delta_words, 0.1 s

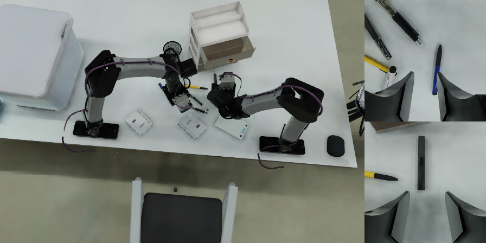R 197 996 523, -2 46 89, 100 -2 3, 54. L -20 974 490, 15 98 -15, -87 6 -50, 35. Camera 1036, 2 94 35, 100 -2 0

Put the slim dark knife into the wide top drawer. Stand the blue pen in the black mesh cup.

R right 0 open 1 L left 14 down 2 near 9 tipnear 2 cw 1 tipleft 3 open 1
